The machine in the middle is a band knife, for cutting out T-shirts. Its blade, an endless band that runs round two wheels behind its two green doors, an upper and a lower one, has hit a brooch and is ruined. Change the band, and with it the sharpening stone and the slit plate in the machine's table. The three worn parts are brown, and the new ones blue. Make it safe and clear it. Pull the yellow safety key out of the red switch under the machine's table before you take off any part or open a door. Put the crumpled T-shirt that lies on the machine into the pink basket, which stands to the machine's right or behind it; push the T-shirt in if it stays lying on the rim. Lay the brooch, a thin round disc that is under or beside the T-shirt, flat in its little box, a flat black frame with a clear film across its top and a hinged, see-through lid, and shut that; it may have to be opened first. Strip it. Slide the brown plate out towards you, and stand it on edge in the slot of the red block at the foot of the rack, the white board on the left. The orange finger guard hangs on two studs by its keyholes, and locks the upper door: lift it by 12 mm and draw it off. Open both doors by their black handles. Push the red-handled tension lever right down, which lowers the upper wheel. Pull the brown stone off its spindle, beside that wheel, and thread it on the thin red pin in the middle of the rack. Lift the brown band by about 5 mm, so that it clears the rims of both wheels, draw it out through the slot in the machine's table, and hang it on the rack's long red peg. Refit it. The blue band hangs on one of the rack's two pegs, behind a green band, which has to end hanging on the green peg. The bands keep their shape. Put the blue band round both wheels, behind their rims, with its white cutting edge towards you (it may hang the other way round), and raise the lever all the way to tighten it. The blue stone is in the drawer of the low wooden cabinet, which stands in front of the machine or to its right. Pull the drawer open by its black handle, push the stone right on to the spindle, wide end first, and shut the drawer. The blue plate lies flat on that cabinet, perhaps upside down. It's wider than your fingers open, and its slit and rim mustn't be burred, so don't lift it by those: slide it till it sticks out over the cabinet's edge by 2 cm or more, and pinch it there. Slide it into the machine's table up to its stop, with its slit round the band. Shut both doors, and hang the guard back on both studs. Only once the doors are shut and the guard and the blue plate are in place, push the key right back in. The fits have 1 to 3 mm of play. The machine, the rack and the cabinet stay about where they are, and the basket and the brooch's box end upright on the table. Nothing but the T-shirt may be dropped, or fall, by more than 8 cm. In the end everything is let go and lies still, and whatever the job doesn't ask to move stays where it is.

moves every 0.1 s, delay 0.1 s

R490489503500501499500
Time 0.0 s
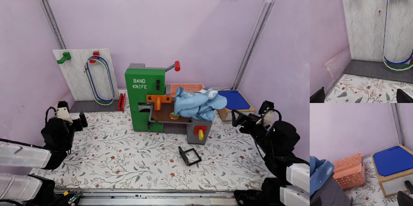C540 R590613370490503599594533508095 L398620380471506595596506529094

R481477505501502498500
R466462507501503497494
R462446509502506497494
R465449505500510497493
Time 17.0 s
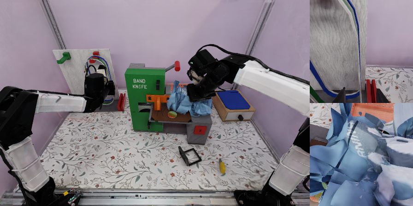C540 R535602378484584553596501527041 L434605424494520598600501506041

R507520498493501496490
R507520498493502496490
R507520498493502495490
R507520498493502495490
R507520497493501495490
R507520497493501495490
R507520497493502495490
R507520497493502496490
R507520497493502495490
R507520497493501495490
R507520497493501495490
R507520497493502495490
R507520497493502495490
R507520497493502495490
R507520497493501495490
R507520497493501495490
R500500500500500500490
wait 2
R501502499
R507490497501500500490 L499502509500499500493
R512478496504500500490 L498505519500498500493
R517465494506500501490 L498506525500498500495
R522452492508500502490 L496509525500497500500
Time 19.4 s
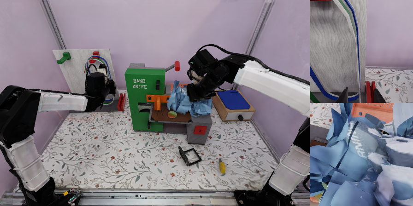C540 R535602378484584553596501527041 L434605428494520598600501506035

R526439491511500503490 L496507520
R529430491513501504490 L497504518500498500500
R529429500518501505490 L498500512
R522427511523500506490 L499499507
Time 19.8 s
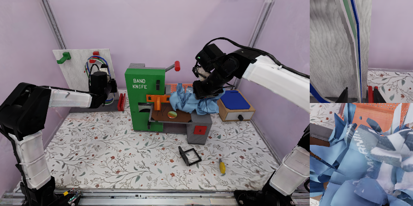C540 R542596376486584552596499528041 L433608434491520598600501509035

R510437528524499507490 L499501502
R500443542524498507490 L499502501
R492447554525498508490 L499502501
R488452548523498508490 L499502501
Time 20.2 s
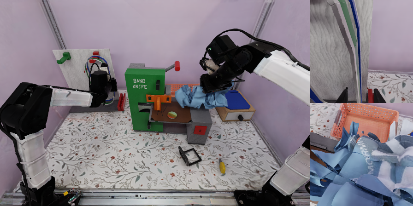C540 R547590380486581558596496528040 L433608435491520598600500509035

R485456550521497509490 L499502501500500500466
R484454551521496509490 L499502500499500500466
R483451559521496510490 L499502500500500500480
R486453549520497510490
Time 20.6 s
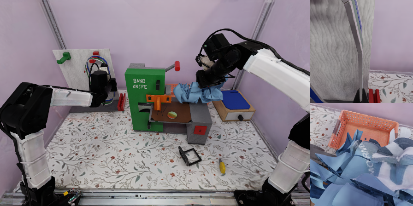C540 R545591391485578560595495530040 L433608435490520598600501510002

R486456549520497510490
R488457548520496509490
R487454556521496510490
R488453549521497510490
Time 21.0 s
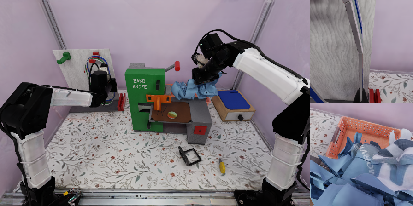C540 R543594402484578561595496531040 L433608435490520597600501510002

R490457549520497509490
R491460547519496509490
R490459554520495509490
R492459545519496508490
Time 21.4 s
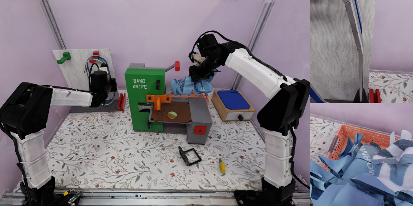C540 R542597414481577561594497533040 L433608435490520598600501510002

R494464545519496508490 L501496499
R494466543518496508490 L501492499
R494465550519495508490 L500489499500501500499
R495474547517496507490 L500481498
